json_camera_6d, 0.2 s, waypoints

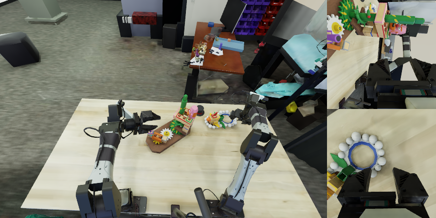R 531 86 979, 16 33 93, 88 39 -29, 57. L -40 64 696, 91 -8 42, 26 -66 -70, 57. Camera 865, 2 -63 -78
{"right": {"position": [0.531, 0.086, 0.979], "rotation": [0.456, -0.862, 0.223, 0.875, 0.389, -0.287], "gripper": 0.057}, "left": {"position": [-0.040, 0.064, 0.696], "rotation": [-0.332, -0.743, 0.582, 0.263, -0.665, -0.699], "gripper": 0.057}}

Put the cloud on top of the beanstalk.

{"right": {"position": [0.536, 0.091, 1.003], "rotation": [0.447, -0.866, 0.223, 0.879, 0.380, -0.287], "gripper": 0.056}, "left": {"position": [-0.040, 0.064, 0.696], "rotation": [-0.331, -0.742, 0.582, 0.264, -0.665, -0.698], "gripper": 0.058}}
